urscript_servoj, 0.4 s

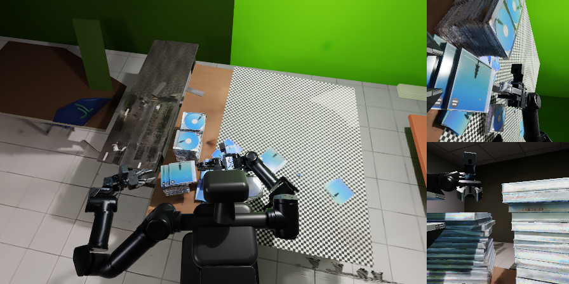R joints -27 -17 39 -74 -109 66 10, 349 108 167, -12 99 0, 0 0 -100, 28. L joints 52 48 44 -117 38 5 -71, 285 358 219, 37 -83 -41, -91 -41 0, 39. Camera -170 34 1365, 49 0 -87, -2 -100 -1
servoj([-0.4772, -0.2996, 0.6892, -1.2956, -1.9091, 1.1554, 0.1832]) # right
rq_move(187) # right
servoj([0.9037, 0.8291, 0.7625, -2.0418, 0.6582, 0.0809, -1.2420]) # left
rq_move(161) # left

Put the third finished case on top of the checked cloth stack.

servoj([-0.4889, -0.2922, 0.7097, -1.2928, -1.9116, 1.1391, 0.1780]) # right
rq_move(189) # right
rq_move(159) # left
